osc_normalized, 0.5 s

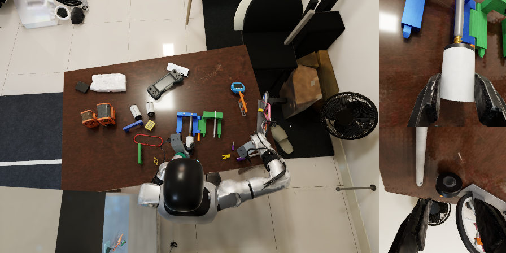R 251 -343 58, 16 -33 -93, 90 44 0, 50. L 244 5 44, 70 -33 -63, -5 -91 41, 40. Camera 1 -12 1078, 31 2 -95, 1 -100 -1

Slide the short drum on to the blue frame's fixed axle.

[0.000, 0.000, 0.000, 0.000, 0.000, 0.000, -0.26, 0.026, -0.005, -0.003, 0.000, 0.000, 0.000, 1.00]
